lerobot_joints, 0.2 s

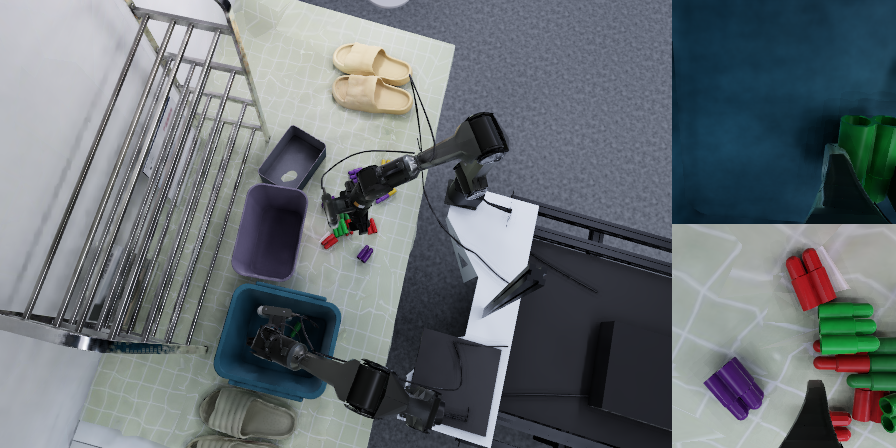R joints 31 92 -65 1 53 2, 289 -119 108, 17 11 -98, 50 -86 -1, 58. L joints -7 115 -81 0 60 74, 385 251 28, -1 3 -100, -99 -11 1, 27. Camera 239 219 1309, 6 -25 -97, -97 -26 0
{"right_j1.pos": 31.1, "right_j2.pos": 91.7, "right_j3.pos": -64.6, "right_j4.pos": 1.1, "right_j5.pos": 53.1, "right_j6.pos": 1.6, "right_grip.pos": 57, "left_j1.pos": -6.6, "left_j2.pos": 114.8, "left_j3.pos": -81.4, "left_j4.pos": 0.0, "left_j5.pos": 60.1, "left_j6.pos": 74.0, "left_grip.pos": 27}

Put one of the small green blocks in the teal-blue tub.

{"right_j1.pos": 31.1, "right_j2.pos": 91.7, "right_j3.pos": -64.6, "right_j4.pos": 1.1, "right_j5.pos": 53.1, "right_j6.pos": 1.6, "right_grip.pos": 58, "left_j1.pos": -6.8, "left_j2.pos": 115.2, "left_j3.pos": -81.4, "left_j4.pos": 0.6, "left_j5.pos": 59.7, "left_j6.pos": 74.3, "left_grip.pos": 0}
